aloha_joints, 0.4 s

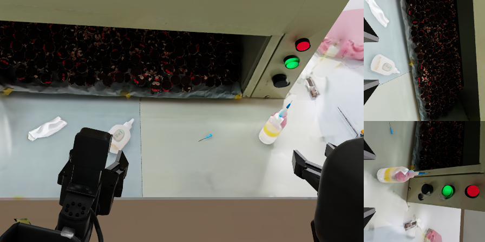R joints 29 -12 0 -129 -9 35 5, 383 -212 104, 84 20 -51, 22 -98 -2, 66. L joints 30 18 -5 -134 13 39 3, 370 182 115, 83 -20 -52, -23 -97 0, 53. Camera 2 204 872, 49 -19 -85, -7 -98 18
[0.520, 0.315, -0.089, -2.347, 0.222, 0.684, 0.056, 0.50, 0.499, -0.218, 0.001, -2.249, -0.164, 0.619, 0.093, 0.62]

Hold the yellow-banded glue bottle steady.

[0.440, 0.329, -0.210, -2.293, 0.190, 0.626, 0.031, 0.19, 0.411, -0.294, 0.064, -2.017, -0.181, 0.379, 0.140, 0.61]
